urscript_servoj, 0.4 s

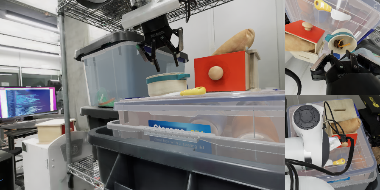R joints 6 4 -4 -115 3 150 -25, 694 25 347, 51 4 -86, -38 91 -18, 53. Camera 273 -235 269, 75 66 -2, 66 -75 -5
servoj([0.1020, 0.0742, -0.0717, -2.0003, 0.0453, 2.6116, -0.4417])
rq_move(97)

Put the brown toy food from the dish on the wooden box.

servoj([0.1009, 0.1320, -0.0709, -1.9191, 0.0537, 2.5444, -0.4939])
rq_move(98)
